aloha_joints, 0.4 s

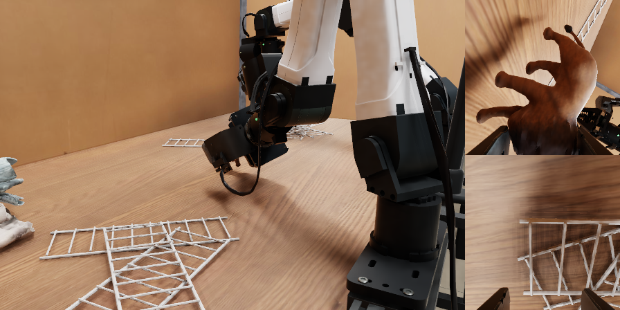R joints -15 139 125 -81 0 -8, 436 -366 67, -9 2 -100, -13 -99 0, 42. L joints -31 104 26 53 15 -106, 323 0 63, 61 -67 -42, 55 -3 83, 40. Camera -53 709 243, 49 -84 -24, -87 -50 0
[-0.541, 1.822, 0.450, 0.916, 0.259, -1.848, 0.44, -0.254, 2.429, 2.177, -1.408, 0.000, -0.137, 0.46]

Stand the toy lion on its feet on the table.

[-0.544, 1.813, 0.421, 0.918, 0.273, -1.863, 0.28, -0.254, 2.429, 2.177, -1.408, 0.000, -0.137, 0.46]
